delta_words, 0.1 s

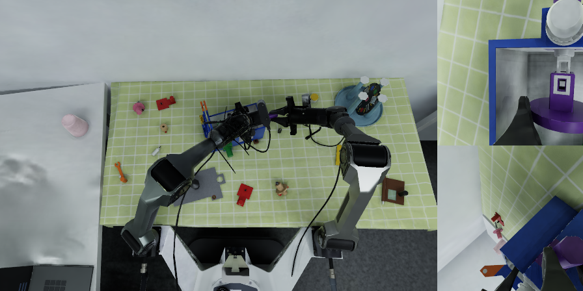R 152 920 436, -82 50 28, 19 70 -69, 20. L 50 915 409, 16 90 41, 26 36 -89, 55. Camera 999, -5 94 33, 100 6 0

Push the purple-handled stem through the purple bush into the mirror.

R left 3 near 1 tipaway 0 close 3 L close 12
